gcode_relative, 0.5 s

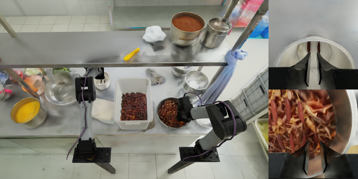R 237 -251 74, 42 -8 -90, -20 -98 0, 24. L 599 326 57, 53 -1 -85, 1 -100 1, 14. Camera -171 48 1087, 54 1 -84, 0 -100 -2

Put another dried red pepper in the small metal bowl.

T1 G91 G1 X0.1 Y0.0 Z-0.5 A-0.2 B0.0 C0.0 S7.5
T2 G91 G1 X-9.2 Y-1.0 Z42.2 A-0.1 B-4.9 C0.0 S14.7
